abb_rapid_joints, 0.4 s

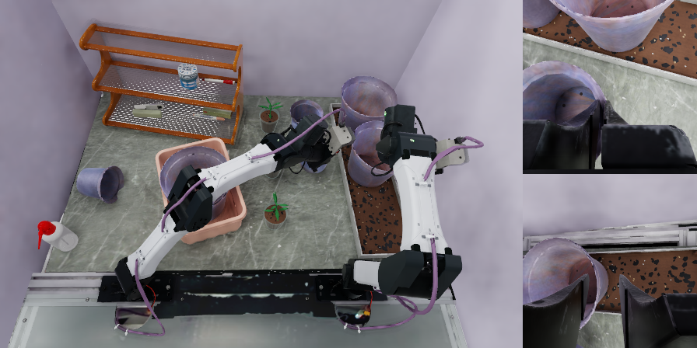R joints -6 74 79 -69 52 77, 256 -445 263, 19 -81 -56, -96 -2 -28, 34. L joints -57 138 130 -26 10 14, 347 -244 154, 32 -78 -54, -94 -32 -10, 6. Camera -179 -3 950, 51 -4 -86, -1 -100 4
T_ROB_R: MoveAbsJ [-6.0,74.0,79.5,-69.1,51.8,77.2], vmax, fine, tool0;
T_ROB_R: g_MoveTo 33.8;
T_ROB_L: MoveAbsJ [-56.8,138.2,130.1,-25.7,9.6,13.6], vmax, fine, tool0;
T_ROB_L: g_MoveTo 5.9;

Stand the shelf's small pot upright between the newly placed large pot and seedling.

T_ROB_R: g_MoveTo 33.7;
T_ROB_L: MoveAbsJ [-56.3,139.8,129.5,-27.5,11.7,16.5], vmax, fine, tool0;
T_ROB_L: g_MoveTo 0.0;
